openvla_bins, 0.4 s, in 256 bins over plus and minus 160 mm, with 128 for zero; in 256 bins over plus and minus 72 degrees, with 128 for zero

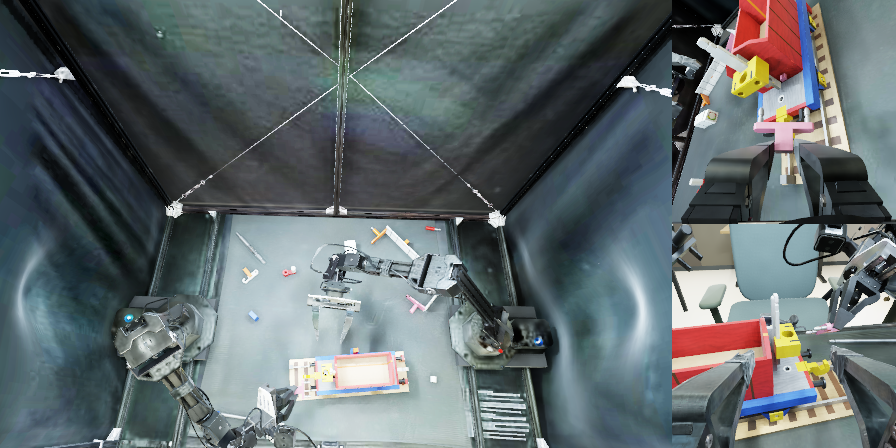R -18 315 1036, -12 92 -37, -99 -12 2, 59. L -114 460 1029, 65 -21 73, 2 96 27, 15. Camera 1235, 2 -45 -89

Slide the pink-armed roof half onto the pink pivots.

131 124 131 132 133 127 244 129 127 129 128 128 128 0
